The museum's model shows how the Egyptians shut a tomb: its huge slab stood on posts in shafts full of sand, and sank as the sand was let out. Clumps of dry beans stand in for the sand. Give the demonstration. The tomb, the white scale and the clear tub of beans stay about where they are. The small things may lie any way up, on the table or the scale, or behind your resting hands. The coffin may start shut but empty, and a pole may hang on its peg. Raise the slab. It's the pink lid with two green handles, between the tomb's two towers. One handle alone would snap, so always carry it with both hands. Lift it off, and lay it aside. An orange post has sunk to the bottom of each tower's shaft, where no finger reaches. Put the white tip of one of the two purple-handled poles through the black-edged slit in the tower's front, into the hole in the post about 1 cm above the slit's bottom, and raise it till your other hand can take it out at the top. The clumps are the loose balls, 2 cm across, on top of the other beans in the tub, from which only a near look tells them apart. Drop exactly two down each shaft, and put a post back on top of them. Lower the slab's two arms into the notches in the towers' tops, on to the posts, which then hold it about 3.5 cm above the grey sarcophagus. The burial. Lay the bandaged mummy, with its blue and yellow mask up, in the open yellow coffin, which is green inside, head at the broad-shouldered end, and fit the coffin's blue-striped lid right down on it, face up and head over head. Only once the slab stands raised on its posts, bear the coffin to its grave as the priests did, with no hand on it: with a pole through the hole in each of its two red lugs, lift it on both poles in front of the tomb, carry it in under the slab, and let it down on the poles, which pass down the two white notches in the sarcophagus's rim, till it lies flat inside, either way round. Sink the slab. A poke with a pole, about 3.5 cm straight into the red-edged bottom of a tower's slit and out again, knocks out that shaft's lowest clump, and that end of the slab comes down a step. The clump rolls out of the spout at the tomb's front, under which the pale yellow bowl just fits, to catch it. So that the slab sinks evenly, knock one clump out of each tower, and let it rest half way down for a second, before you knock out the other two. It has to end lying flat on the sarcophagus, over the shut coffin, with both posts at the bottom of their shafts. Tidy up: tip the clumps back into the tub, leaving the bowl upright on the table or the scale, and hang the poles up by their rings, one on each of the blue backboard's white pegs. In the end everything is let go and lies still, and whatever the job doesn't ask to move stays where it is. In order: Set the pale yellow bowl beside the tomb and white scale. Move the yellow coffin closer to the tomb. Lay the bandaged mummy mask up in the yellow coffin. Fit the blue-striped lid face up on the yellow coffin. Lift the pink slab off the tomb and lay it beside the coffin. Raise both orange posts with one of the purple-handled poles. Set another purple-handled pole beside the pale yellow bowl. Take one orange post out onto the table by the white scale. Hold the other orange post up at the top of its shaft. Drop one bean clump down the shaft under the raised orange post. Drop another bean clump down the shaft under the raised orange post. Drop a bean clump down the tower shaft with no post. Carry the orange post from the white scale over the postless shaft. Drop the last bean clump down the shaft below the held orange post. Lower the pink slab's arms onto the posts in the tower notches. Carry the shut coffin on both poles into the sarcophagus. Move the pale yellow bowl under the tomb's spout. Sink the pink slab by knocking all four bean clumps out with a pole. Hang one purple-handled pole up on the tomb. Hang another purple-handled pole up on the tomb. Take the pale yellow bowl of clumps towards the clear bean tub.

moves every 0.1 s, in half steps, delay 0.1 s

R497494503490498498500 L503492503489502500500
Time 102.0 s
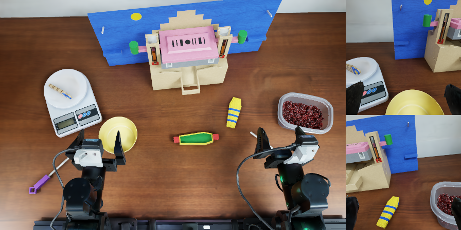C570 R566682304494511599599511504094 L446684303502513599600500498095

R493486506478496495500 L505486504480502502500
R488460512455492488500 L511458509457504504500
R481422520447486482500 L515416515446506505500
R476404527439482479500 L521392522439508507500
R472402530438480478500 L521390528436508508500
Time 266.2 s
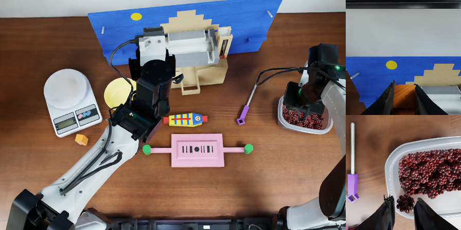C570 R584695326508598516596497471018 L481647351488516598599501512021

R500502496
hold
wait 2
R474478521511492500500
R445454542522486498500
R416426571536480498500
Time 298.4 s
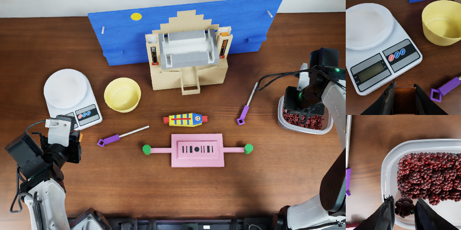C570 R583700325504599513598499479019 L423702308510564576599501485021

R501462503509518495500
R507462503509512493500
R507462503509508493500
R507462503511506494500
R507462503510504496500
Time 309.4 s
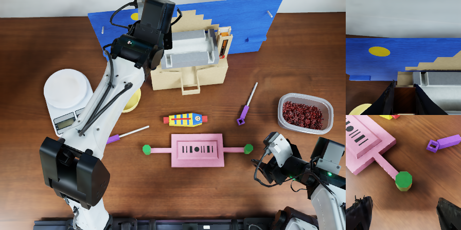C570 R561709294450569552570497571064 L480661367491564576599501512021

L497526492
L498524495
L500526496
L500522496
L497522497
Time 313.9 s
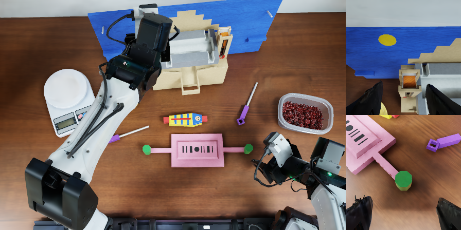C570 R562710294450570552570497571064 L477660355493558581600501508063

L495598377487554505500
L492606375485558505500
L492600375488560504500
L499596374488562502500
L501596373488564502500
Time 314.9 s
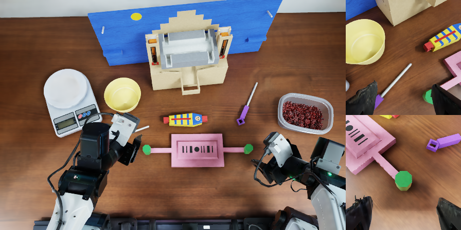C570 R562710294450570552570497571064 L463701301533570563586504449064

L534570425496556494500
L541546463499542493500
L540532488499526491500
L531516498497516492500
L524512489492510492500
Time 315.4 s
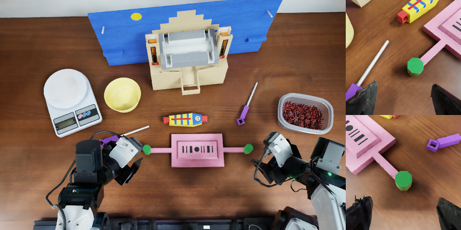C570 R562710294450570552570497571064 L466710296545569557575507434064

L521508487492508492500
L517506490495508491500
L516504492495506491500
L515504489492506492500
L513504490494506493500
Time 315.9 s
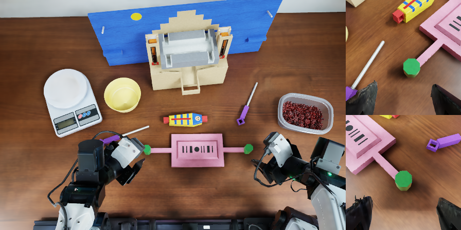C570 R561710294450570552570497571064 L467711295547569555573505432064

L511502494496504494500
L506500496
L503500497
hold
hold
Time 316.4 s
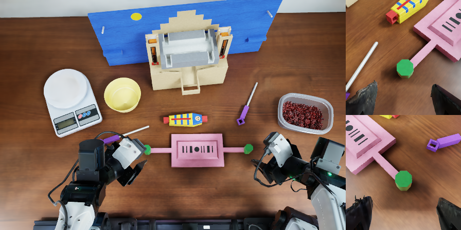C570 R561710294450570552570497571064 L468711294550569553571502430064

hold
R493506506 L504508506
R489514511 L509514510
R478528521 L518530518
R471540527 L522542524
R474542521493506501500 L519546523494496504500
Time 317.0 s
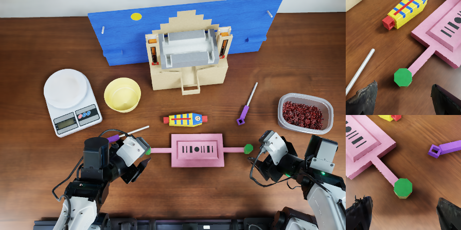C570 R558712297449568553568494573064 L472713297553567553569502428064

R480540516490510502500 L509544519491494505500
R490530513493510501500 L502530516496492505500
R496522509493510501500 L498520514498492504500
R500512504494508500500 L495510511500492504500
R503506503496506498500 L492508508500494504500
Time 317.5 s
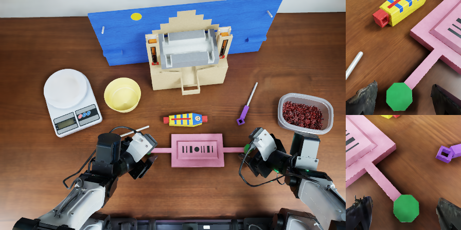C570 R554718300449569552569497572064 L476719300553569550569499428064

R504502506 L491504507502494505500
R505502504 L491504507502496505500
R504502506 L491504505502496505500
R504502506 L491502505502496505500
R503502503 L491502505503496503500
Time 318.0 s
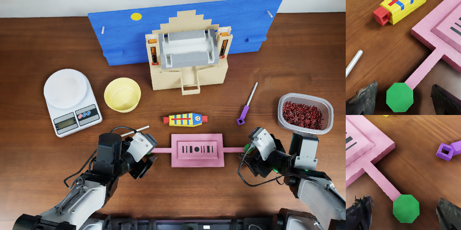C570 R554718300450570552571498571064 L476720300552569550570499429064

L494500504
hold
hold
hold
R500500500500498500460 L500500500500500500460
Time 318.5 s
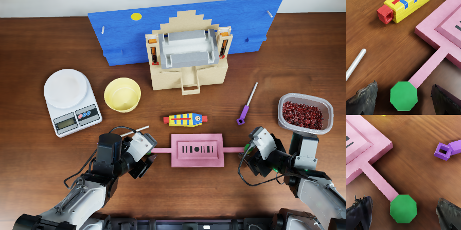C570 R555718300451570552571497570064 L475720300550570551571501430064

R500500500500498500460 L500498500500500500460
R500488500502498501460 L500488500500500500460
R500476500502500501475 L500476500500500500475
R499448502502500501476 L501450503500500500476
R502422510504500500477 L503422514504500500476
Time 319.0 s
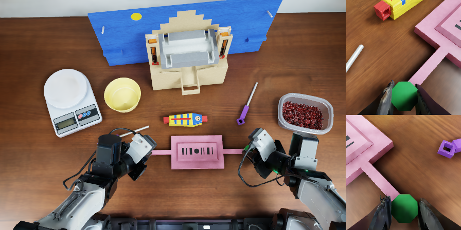C570 R554718298451571550570499571025 L474720298550572549571498430025

R504382528511498500477 L504382526512496498477
R504350543517496501490 L506350533518494499490
R501326548519492501490 L505324530520492498490
R500314546519490501490 L505312524520490500490
R498312547519490501490 L504310526520488500490
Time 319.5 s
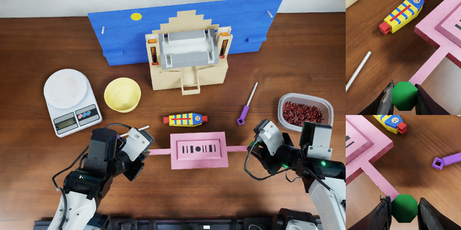C570 R554695299450574544568502574025 L474698295548574547573495432024

R497314549518490503490 L504312528520488500490
R494336567516490504490 L501332550515490500490
R491356583513492505490 L497350570513492499490
R489384610509496504490 L491374605513496499490
R484400626507498503490 L489394625512498498490
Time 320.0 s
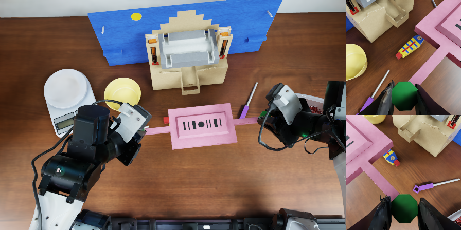C570 R554668311447571546563498577025 L474670303545572553577499437024

R481410638506500502490 L485408639509500499490
R479412639506502502490 L483412645509502499490
R480418635507502503490 L484420643510502498490
R480424630508502501490 L485426639510502498490
R483440619507502503490 L486442626510502498490
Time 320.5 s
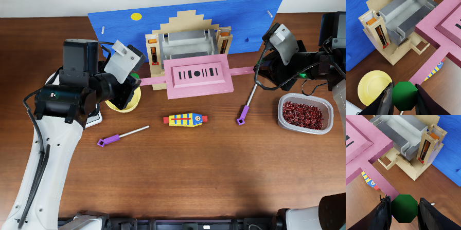C570 R551656341446571545563498578025 L471658332544572554578499437024

R483450614507502503490 L487450620510502498490
R483462603506502502490 L487462609507502499490
R484466602506502502490 L488466608509500499490
R486478585507502503490 L490478591509500499490
R488488571507502503490 L490488576509502499490
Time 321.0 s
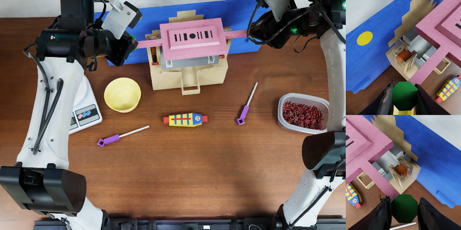C570 R549653365446571545563498578025 L469655356544572554578499437024

R490500546506502502490 L493500553507502499490
R491506533506502502490 L495508539507502499490
R493500521506502502490 L497502529508502497490
R495498513 L498502521508502497490
R493502506 L497502512
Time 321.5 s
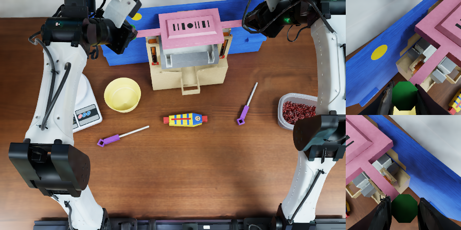C570 R548656374446570547563496578025 L468658365544570556578501437024

R494502504 L499504508
R495498502 L499498508
R495496502 L499496508
R495496502 L499496508
R496494500 L499496508
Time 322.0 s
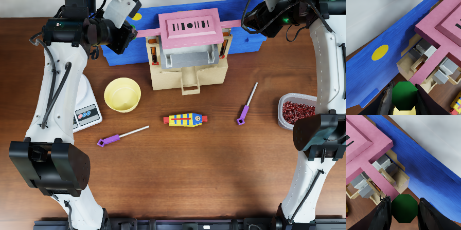C570 R548657374446570547563496578025 L468659365544571555578501437024

R496494500 L500494506
R496494500 L500492504
R496492500 L500492504
R496492500 L501492503
R498492499 L501492503
R498494499 L502492501
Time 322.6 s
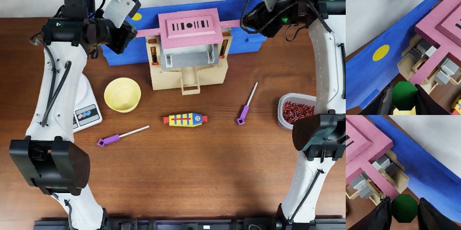C570 R548657374447570547563496577025 L468660366545570555577501437024

R496494498 L502492501
R496494498 L502492501
R496494498 L502492501
R496496498 L500492500
R496496498 L500492500
R496496498 L502494501
R498496499 L502494501
R498496499 L500494500
R498496499 L502494501
L501496498
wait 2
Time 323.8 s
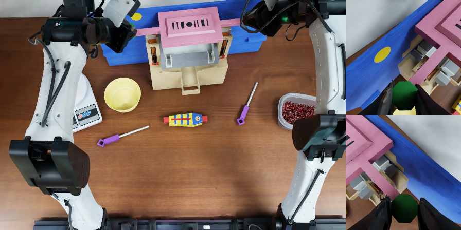C570 R547656374447570548563495577025 L467659366545570556577501437024

hold
R499504497 L501504498497500501490
R499506497 L501510498
R498516495 L499520497
R498526495495500502490 L500532496495500502490
R501530487494502500490 L501538492491500501490
R505522487495502496490 L504538491491500501490
R506514485498502495490 L506532492491500501490
R510502487501502492490 L508526492492502499490
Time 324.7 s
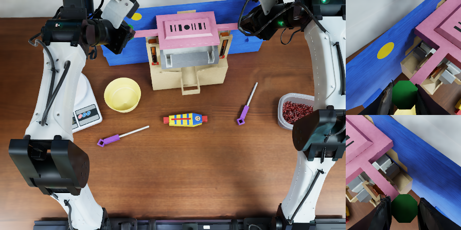C570 R546663375443569544563502578025 L466661366543571556578502437024

R510498487502502490490 L509524493494502500490
R512494488505502489490 L510522491494502500490
R512492488505502489490 L510522491494502500490
R512492488505502489490 L510522491494502500490
R511490489505502489490 L508520492494500500490
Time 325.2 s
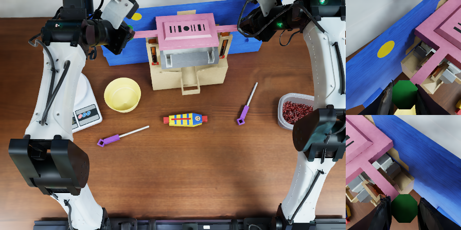C570 R546664374443570544563503577025 L466662366544571556578502437024

R510488491506502490490 L505518493
R508488497506500492490 L504514495
R507488499508500492490 L502510496
R504488502507498494490 L499506497
R504490502507498494490 L499506497
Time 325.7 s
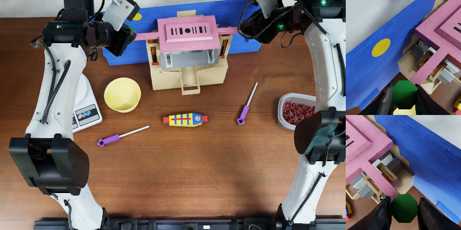C570 R547664373445571544564502576025 L467663366546570555577500436024

R503490503507498494490 L498506499
R503492503506498496490 L498506499
R503492503506498496490 L499506497
R501494503506498496490 L498504499
R500496504 L498504499
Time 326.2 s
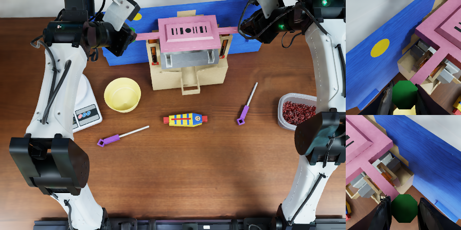C570 R547663373446571545565501576025 L467663366545571554577500436024

R501496503
L496502498
L496502498
hold
hold
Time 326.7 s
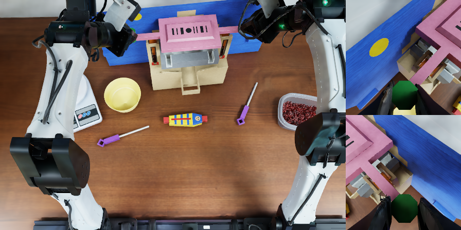C570 R547663373446571545564499577025 L467663366544571554577500437024

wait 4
R498504499 L497502501
R499506502 L497504501
R500514500 L497510501
R501520498 L500514500
R501518498 L500512500
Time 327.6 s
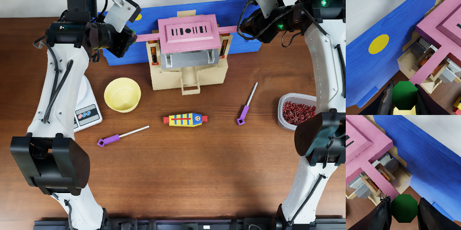C570 R547664374447571546564497577025 L467666366543573554578500437024

R502516496 L500508500
R502516496 L501506503
R502514496 L502500501503504497490
R502512496496500505490 L502496501506504496490
R502512496496500505490 L502494501506502496490
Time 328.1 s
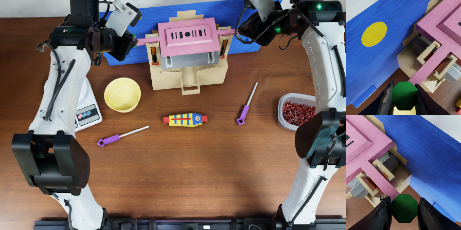C570 R547666374448571547563496577025 L466669365543573553578500438024

R503512497496500505490 L502496501503502497490
R504512495493502506490 L501496503
R502514496493502506490 L501494503
R502512496493502506490 L501494503
R504514495493502506490 L501494503
R503512497493502506490 L500494504
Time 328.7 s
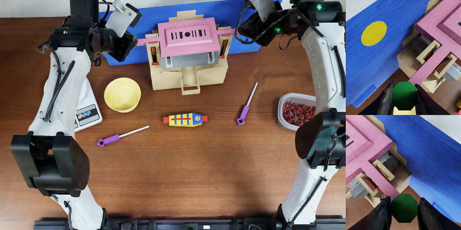C570 R547666374448571547563495577025 L466669365543573554578500438024

R502512496493502506490 L501494503
R500510496494500504490 L501494503
R498510495494500504490 L501496503
R499510497494500504490 L501496503
R499510497494500504490 L504496502
R499510497494500504490 L504496502
R499508497494500504490 L504496502
R499508497496500505490 L504496502
R499508497 L504496502
R499508497496500505490 L504496502
R497508497 L504496502
R496506498 L504496502
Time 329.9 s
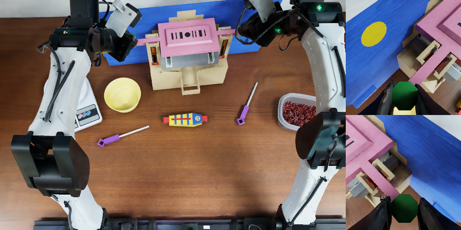C570 R547667373447571547563496577025 L467669365543573554578500438024

R496504498 L504496502
R496504498
R496504498
R496504498
R496502498
R496502498
hold
R496502498497500501525 L502498501501502498525
R496502498497500501525 L502500501501502498525
R497502501501500498520 L502500501500500500520
R511508509505502487500 L490506502500496504500
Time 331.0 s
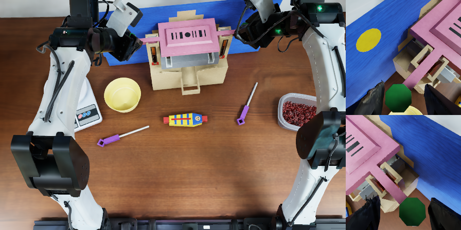C570 R544666372441568543563505578048 L469668365548570553576497435048

R517508511507502483500 L488506504501494507500
R519504512507502483500 L488508504500494506500
R527492509507502483500 L481498494499494508500
R533476503507502488500 L474484489498496506500
R544452493506500490500 L463460474
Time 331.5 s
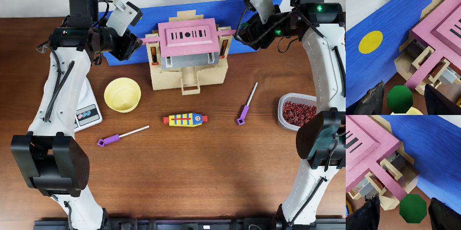C570 R546666371443570543563503578048 L468668365546572552577498436048

R560434482508502492500 L454434465
R552468459511524494500 L446458443507506503509
R534512430510546496500 L448482422513516501509
R512554388501570498500 L453532396509526499500
R505570380496588500500 L458576389505534498500
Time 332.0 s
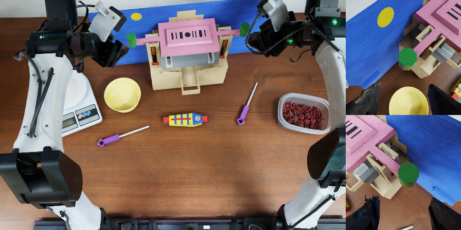C570 R553666361453568556574496567048 L456665354545572553576499435056

R501592383492598503500 L461600386503538497500
R513614391490608504500 L462600384506542496500
R525622398492614503500 L464590385510542496500
R534616404497618503500 L467584387514544497500
R540610409502622501500 L469584383515544495500
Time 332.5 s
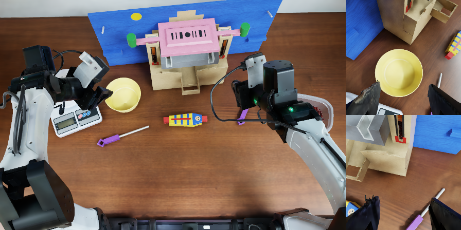C570 R545690334486571569598498522048 L445687333556572541563496422056

R543604412507624499500 L470588381515546495500
R552586444514608497500 L468590385517546496500
R558574476519592497500 L467596387515546495500
R557546504519564497500 L490592411513538495500
R545526517517540496500 L512580436512532496500
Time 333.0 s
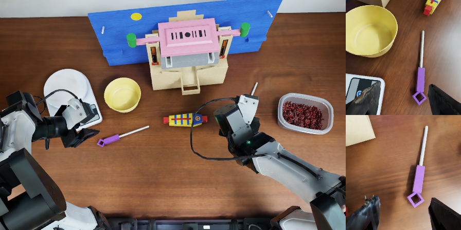C570 R547711322525572565595496468048 L435705312565570530545496411056

R533506514512524496500 L528556464510524496500
R528502505507516494500 L530540480506514496500
R527498503505514493500 L528524486502506494500
R525498502505512493500 L525514482497504492500
R525498502504512491500 L525508482495502491500
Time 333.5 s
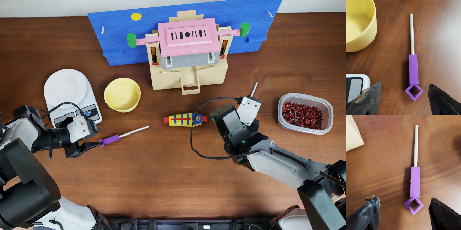C570 R548712324527570566593499463048 L437712310566569529537503407056

R525498502504510491500 L522506483497502492500
R521498502503508493500 L522508483495502491500
R514498502502506494500 L522508483495502491500
R507500499 L518504488497502492500
L512502492
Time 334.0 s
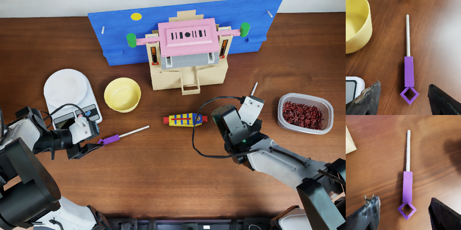C570 R551711324533568566591496459048 L439713308568568527536501407056

L506502496
L503502497
hold
hold
hold
